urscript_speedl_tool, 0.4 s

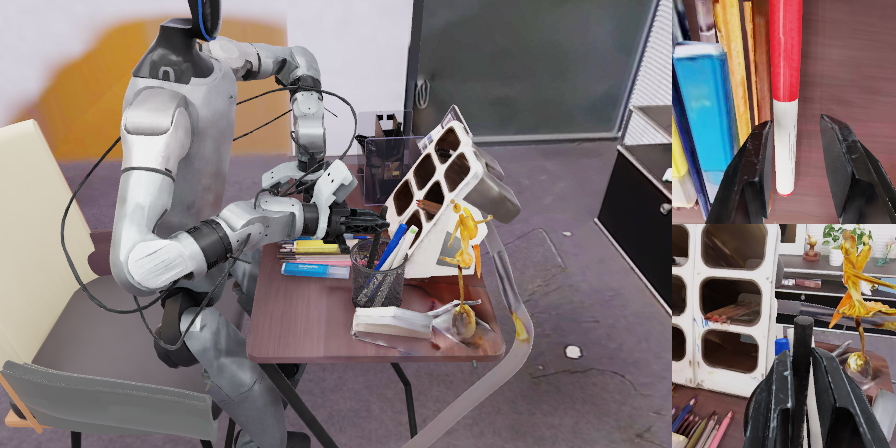R 66 499 732, 94 22 26, 27 1 -96, 11. L -51 632 948, -1 100 0, -11 0 99, 25. Camera 654, 0 57 82, 100 1 0

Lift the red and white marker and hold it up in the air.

speedl(in_tool([-0.032, -0.001, 0.009, -0.01, -0.04, -0.01]), a=5) # right
rq_move(255) # right
speedl(in_tool([-0.001, 0.016, 0.015, -0.01, 0.00, 0.00]), a=5) # left
rq_move(177) # left
